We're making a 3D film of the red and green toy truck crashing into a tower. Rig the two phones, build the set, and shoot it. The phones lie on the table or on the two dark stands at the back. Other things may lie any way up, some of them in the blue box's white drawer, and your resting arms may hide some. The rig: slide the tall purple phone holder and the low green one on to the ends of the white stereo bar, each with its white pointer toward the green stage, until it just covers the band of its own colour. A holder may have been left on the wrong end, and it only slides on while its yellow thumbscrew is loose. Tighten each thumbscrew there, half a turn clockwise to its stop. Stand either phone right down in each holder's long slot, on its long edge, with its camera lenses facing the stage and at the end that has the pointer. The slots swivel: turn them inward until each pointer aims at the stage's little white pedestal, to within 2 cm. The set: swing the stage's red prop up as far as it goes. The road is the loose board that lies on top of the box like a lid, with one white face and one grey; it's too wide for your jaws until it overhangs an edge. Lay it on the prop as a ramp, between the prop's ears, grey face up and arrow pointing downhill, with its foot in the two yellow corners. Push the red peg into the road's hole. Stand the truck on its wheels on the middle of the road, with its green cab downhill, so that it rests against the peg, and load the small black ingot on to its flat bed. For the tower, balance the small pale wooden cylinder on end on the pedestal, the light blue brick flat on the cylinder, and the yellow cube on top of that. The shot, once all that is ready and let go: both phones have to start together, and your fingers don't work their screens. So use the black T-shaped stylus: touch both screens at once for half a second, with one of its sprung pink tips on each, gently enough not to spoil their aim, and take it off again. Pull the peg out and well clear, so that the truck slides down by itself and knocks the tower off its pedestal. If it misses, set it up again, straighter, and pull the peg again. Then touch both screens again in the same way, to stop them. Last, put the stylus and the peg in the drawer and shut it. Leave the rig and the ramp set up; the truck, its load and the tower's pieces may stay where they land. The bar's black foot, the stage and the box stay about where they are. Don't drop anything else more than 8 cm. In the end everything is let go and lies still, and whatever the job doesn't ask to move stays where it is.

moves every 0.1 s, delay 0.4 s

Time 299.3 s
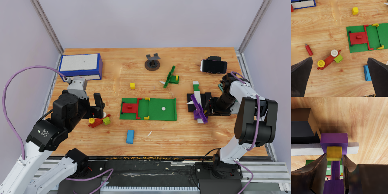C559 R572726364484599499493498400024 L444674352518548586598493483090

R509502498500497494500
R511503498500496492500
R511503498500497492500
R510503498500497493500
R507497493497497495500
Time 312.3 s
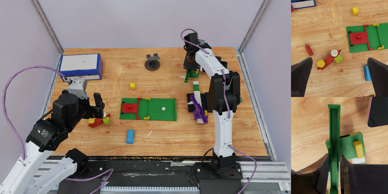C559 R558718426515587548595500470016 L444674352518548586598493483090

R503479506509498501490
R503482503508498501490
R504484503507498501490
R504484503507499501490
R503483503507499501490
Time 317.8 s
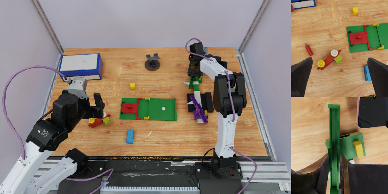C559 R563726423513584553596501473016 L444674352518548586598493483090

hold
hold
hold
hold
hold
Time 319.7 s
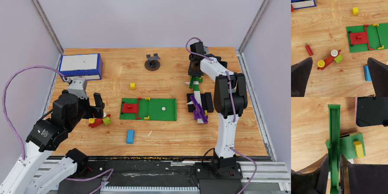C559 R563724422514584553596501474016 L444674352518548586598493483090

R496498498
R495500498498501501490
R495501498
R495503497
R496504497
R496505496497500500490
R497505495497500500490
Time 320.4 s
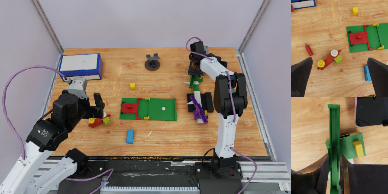C559 R563723422514584553596501473016 L444674352518548586598493483090

R498505495497500500490
R499505494496501500490
R500505494496501500490
R500504494496501500490
R500502494496501500490
R500501494496501500490
R499501495496501500490
R498500495496501500490
R497500495497501500490
R496500496497501500490
R495501495497501500490
R495502494496500500490
R496503494496500500490
R496503493496500500490
R497504492495500500490
R497504490494501500490
R498504490494501500490
R498504489493501500490
R497504489493500499490
R497503489493500499490
R498504489494500499490
R498504489494500499490
R498504490494500499490
R498504490494500499490
R498504490494500499490
R499504492495500500490
R499503493495500500490
R499503493496500500490
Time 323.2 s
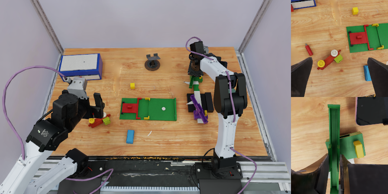C559 R563723422514584552596501473016 L444674352518548586598493483090

R500503493497500499490
R499502498499500500490
R499501501501500500490
R500501502
R501502503
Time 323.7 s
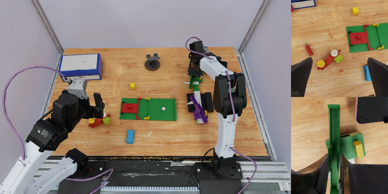C559 R563723421514585550596501473016 L444674352518548586598493483090

R502502502
R503502502
R503501501
R503501501
R503500501
R502499501
R501499502
R500498502
R499497508504500500490
R499497511506500501490
R498498513507500501490
R497498514507500501490
R497499513507500501490
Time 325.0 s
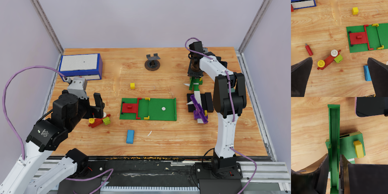C559 R563724419514588546596499473016 L444674352518548586598493483090

R497500513507500501490
R498501512507500501490
R499502512506500501490
R500503511506500501490
R501504510506500501490
R502503510505500501490
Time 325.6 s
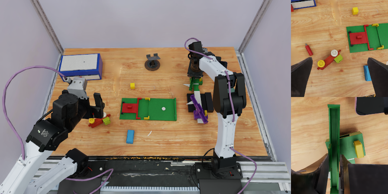C559 R563724418515588546596498473016 L444674352518548586598493483090

R503504509505500501490
R503503509505500501490
R504502509505500501490
R504501510505500501490
R504500510505500501490
R503500509505500501490
R502500509505500501490
R502501508504500501490
R501501507504500501490
R501501506503500501490
R501501505
R500501506503500501490
R500500506
R500500506503500501490
R500500506503500501490
R500500506503500501490
R500500507503500501490
R500500506503500501490
R500500506503500501490
R500500506503500501490
R500501505
R500501505
R500501503
hold
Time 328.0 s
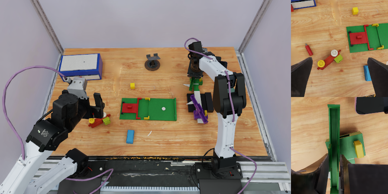C559 R563724418515588546596498473016 L444674352518548586598493483090

hold
hold
hold
hold
hold
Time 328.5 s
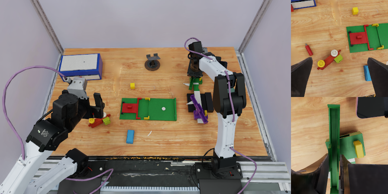C559 R563724420515586548596499473016 L444674352518548586598493483090

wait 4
R500501497
R500500496498500500490
R500501495
R499501494497500499490
R500502492496500499490
R500503490495500499490
R501503489494500499490
R502503487494500499490
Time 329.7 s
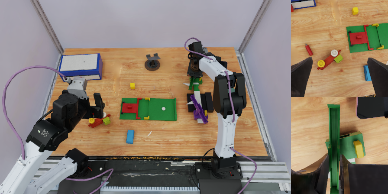C559 R563724420515586548596499473016 L444674352518548586598493483090

R502503487493500499490
R501502486493500499490
R501502486493500499490
R501502486493500499490
R501502486493500499490
R501502486493500499490
R501502487493500499490
R501501488494500499490
R501501492496500499490
R500501496
R500501497
R500501497
R500500498
R500500498499500499524
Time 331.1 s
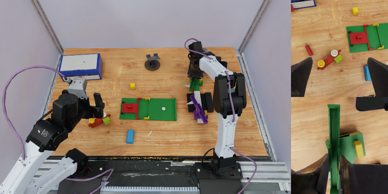C559 R563724417515589544596497473016 L444674352518548586598493483090

R500500499499500499524
R500500499500500499522
R499498506
R498497510504500500500
R499497510504500500500
R499497510504501500500
R501494503501501500500
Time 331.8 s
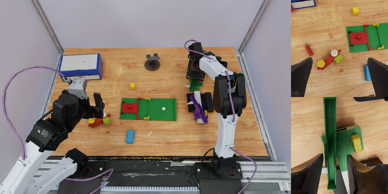C559 R563725414515591539596495474039 L444674352518548586598493483090

R502492495498502500500
R502485489495504501500
R502480482492507502500
R503470485492512505500
R504464489493516508500
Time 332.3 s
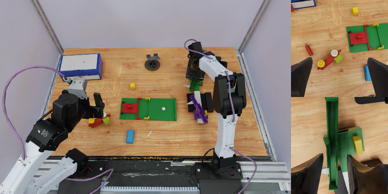C559 R563724415515590541596496473039 L444674352518548586598493483090

R506470491493520510530
R508482491492523512530
R511502487488525513522
R511514485485526513500
R510519484484526513500
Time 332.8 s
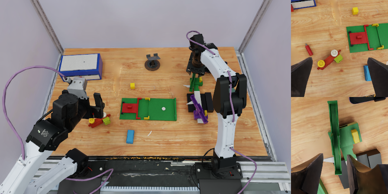C559 R561707417514590541592504461058 L444674352518548586598493483090

R508517485485526513500
R508515485486526513500
R509514485486527512500
R510514485486527512500
R509515486486527512500
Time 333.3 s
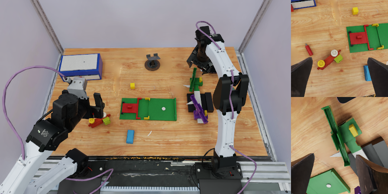C559 R565707417513594530576511435069 L444674352518548586598493483090

R509515486486528512500
R509515486486528511500
R509515489487528511500
R510515491488528511500
R510519495489527511500
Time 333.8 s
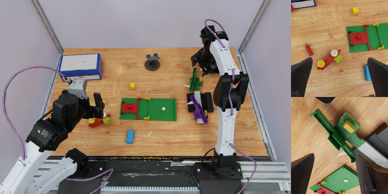C559 R568708417509598520551513415069 L444674352518548586598493483090

R511522497490527511500
R510527494490524509500
R509529491489520508500
R507529488489516507500
R506530488490513506500
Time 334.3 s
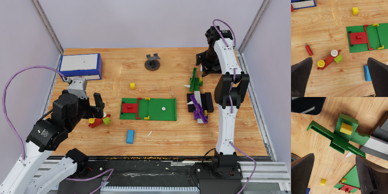C559 R572711420505599514522512403069 L444674352518548586598493483090

R505530487489510505500
R504527487490507505500
R504523488491506504500
R504524486491505504500
R505525485490505504500
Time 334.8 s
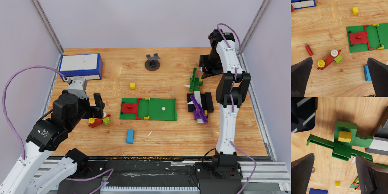C559 R574716419502600508506508400069 L444674352518548586598493483090

R505524485490505504500
R504519487492504504500
R503518487492503504500
R503517487492503504500
R503515488493502503500
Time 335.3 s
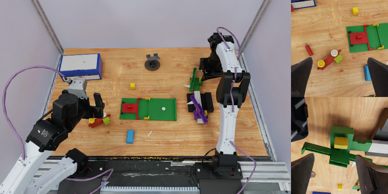C559 R574719418502600506503506400069 L444674352518548586598493483090

R503514488493502503500
R503514488492502503500
R503512489493502503500
R501510491494502502500
R499505493496501501500
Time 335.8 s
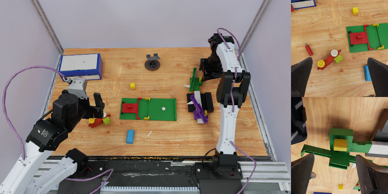C559 R575720418501600505502505400069 L444674352518548586598493483090

R498501494
R498500495
R499499497
R499499498
hold
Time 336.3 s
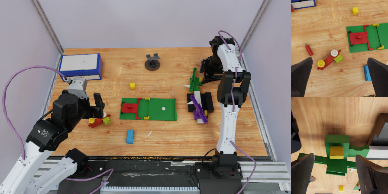C559 R576724416499600500499500400069 L444674352518548586598493483090

hold
hold
R501504504502500500500
R501509508503500500500
R501514509503500500500
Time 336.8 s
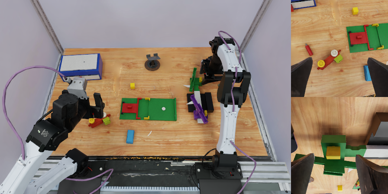C559 R576724415499600498499498400069 L444674352518548586598493483090

R500514511504500500500
R500517508503500500500
R500518506
R500516505502500500500
R500511506
R500506508503500500500
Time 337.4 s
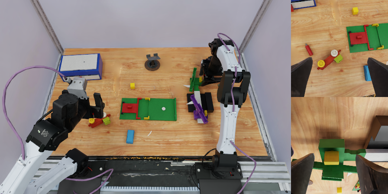C559 R576729414498600497499497400069 L444674352518548586598493483090

R500503508503500500500
R500501508503500500500
R500501508503500500500
R500501509503500500484
R500501509503500500484
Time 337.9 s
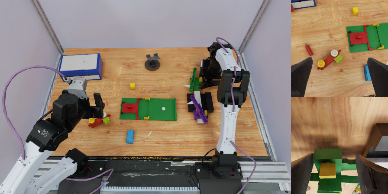C559 R576732413498600495499495400069 L444674352518548586598493483090

R500500508503500500488
R500499507503500500500
R500496506
R500496505
R501496502503500500500
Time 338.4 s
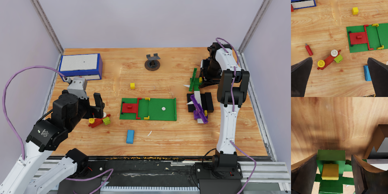C559 R576733414498600496499496400054 L444674352518548586598493483090

R500497499
R500497493
R499496486
R499492483
R500484485503499499500
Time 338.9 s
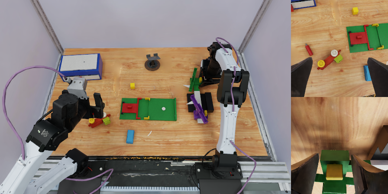C559 R576733416498600499499499400054 L444674352518548586598493483090

R500480485503499499500
R500482485
R500485488
R500487487
R501488487
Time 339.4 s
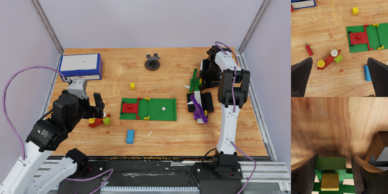C559 R575735412498600498499498400054 L444674352518548586598493483090

R501488486
R501487486
R500487486500499500500
R500487487
R500488488
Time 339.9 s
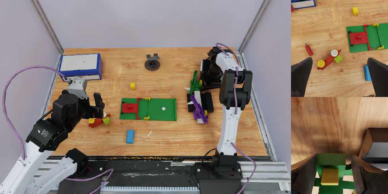C559 R575734409498600499499499400054 L444674352518548586598493483090

R500488489
R500488490
R500489491
R500489492
R500489492
